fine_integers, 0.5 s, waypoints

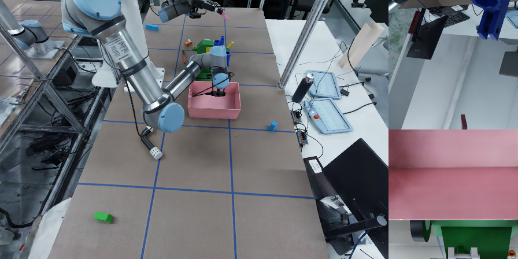R 512 -149 191, 2 82 -58, -100 3 0, 49. L 500 -17 507, 79 -61 -12, 55 78 -31, 14. Camera 420 -1132 1012, -3 57 -82, 100 5 0
51197,-14859,19088,-16193,16648,8408,4882,49995,-1714,50665,2927,17161,-7242,1428

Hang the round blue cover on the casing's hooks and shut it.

51216,-14320,19953,-16826,17301,7685,844,50002,-1703,50652,2927,17161,-7240,18
